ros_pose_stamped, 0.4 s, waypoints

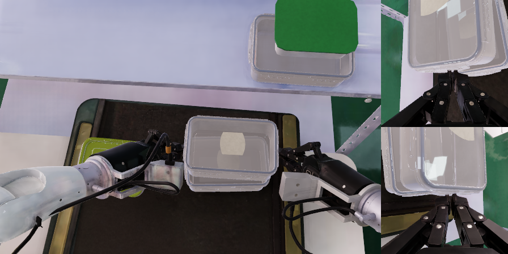R 546 -140 202, 56 49 -67, 76 1 65, 0. L 539 68 191, 52 -54 -66, -79 -2 -61, 0. Camera 228 20 1060, 38 4 -92, 10 -100 0
right_pose: {position: {x: 0.5459, y: -0.1401, z: 0.2024}, orientation: {x: 0.576, y: 0.708, z: 0.403, w: 0.066}}
right_gripper: {position: 0.0000}
left_pose: {position: {x: 0.5385, y: 0.0676, z: 0.1912}, orientation: {x: -0.582, y: 0.701, z: -0.412, w: 0.028}}
left_gripper: {position: 0.0000}

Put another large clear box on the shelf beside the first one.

right_pose: {position: {x: 0.5410, y: -0.1236, z: 0.2111}, orientation: {x: 0.565, y: 0.712, z: 0.414, w: 0.050}}
left_pose: {position: {x: 0.5372, y: 0.0659, z: 0.2070}, orientation: {x: -0.571, y: 0.701, z: -0.427, w: 0.021}}
